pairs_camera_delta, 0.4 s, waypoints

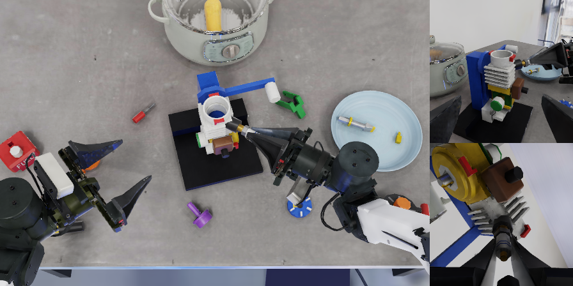R 72 -16 776, -86 -45 24, -46 46 -76, 13. L -137 32 706, 77 -52 36, 63 70 -34, 79. Camera 878, 0 -41 -91

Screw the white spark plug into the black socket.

R: position x=-1 y=-1 z=+1 rotation rx=-20.0 ry=-10.5 rz=+5.5 grip=-13 | L: position x=+0 y=+0 z=+0 rotation rx=+0.0 ry=-0.1 rz=+0.1 grip=+1
